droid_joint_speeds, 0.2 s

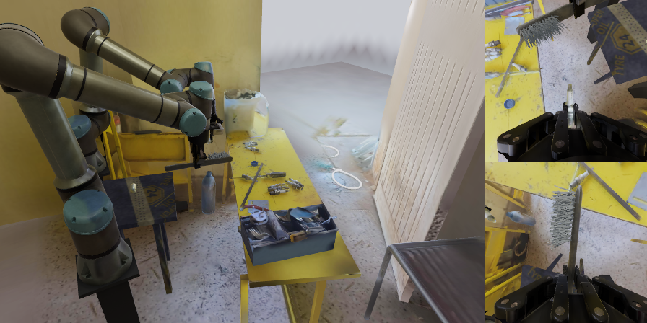R joints 94 -96 124 -117 -79 -171, 375 -94 128, -6 18 -98, -8 -98 -17, 13. L joints 59 -78 109 -126 -105 -89, 502 83 124, -7 -25 -97, -85 52 -7, 11. Camera 66 -1050 728, 40 76 -51, 88 -47 0

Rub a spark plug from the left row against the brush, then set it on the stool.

[0.31, -0.56, 0.52, 0.04, -0.27, 0.57, 1.00, -0.30, -0.27, 0.37, 0.02, 0.22, 0.91, 1.00]
